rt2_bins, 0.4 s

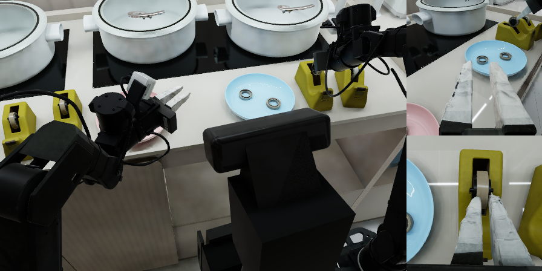R 468 -408 103, 67 -8 -74, -12 -99 0, 11. L 397 -3 172, 55 -84 -1, -84 -55 0, 17. Camera -124 101 658, 61 -18 -77, -28 -96 0

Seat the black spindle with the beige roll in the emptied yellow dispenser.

0 128 128 120 128 128 128 255 128 128 128 128 128 128 211
